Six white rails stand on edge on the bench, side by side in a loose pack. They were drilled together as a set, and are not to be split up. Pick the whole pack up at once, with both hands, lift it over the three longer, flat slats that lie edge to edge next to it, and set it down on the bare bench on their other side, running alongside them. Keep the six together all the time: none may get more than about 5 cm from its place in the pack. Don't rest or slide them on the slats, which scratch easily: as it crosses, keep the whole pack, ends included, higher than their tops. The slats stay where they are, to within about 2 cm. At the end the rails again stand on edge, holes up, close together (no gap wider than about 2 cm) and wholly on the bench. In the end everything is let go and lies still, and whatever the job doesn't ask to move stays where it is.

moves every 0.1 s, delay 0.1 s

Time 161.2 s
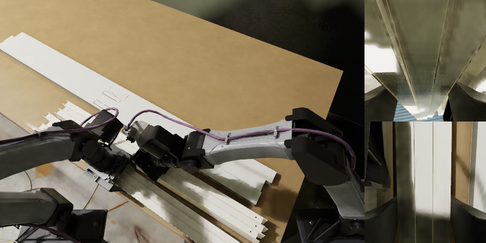C556 R479681338441572538555500584062 L465685323523597505555482582063

R500485500500500499510 L500498499502500498516
R498470496 L500496499505500496500
R495459496 L499495498507500495500
R489443498499498505500 L498496495506500495500
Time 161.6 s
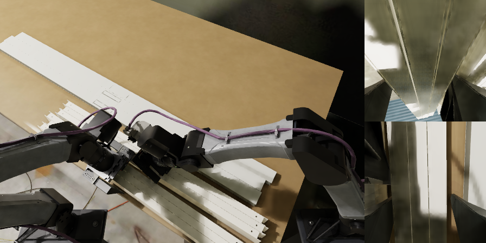C556 R482681338447575539557497582072 L466683324526596510554477581081

R487431499500498507500 L498497495506499495500
R485425499501498509500 L498498496506499495500
R488423498501498510500 L498497496507499495500
R495427496500498509500 L498497496507499494500
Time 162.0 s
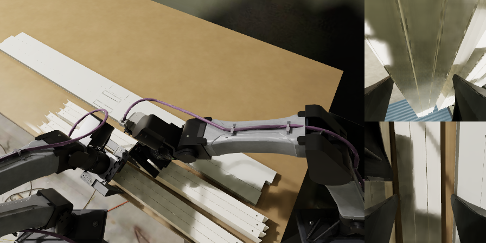C556 R482669339448576540557496582072 L466681324533593519552465578081

R496442495500497508500 L498498496505499496500
R501450493500497508500 L498498496506499496500
R509457490499497506500 L498498496507499495500
R516461488499497505505 L500499500505499496500
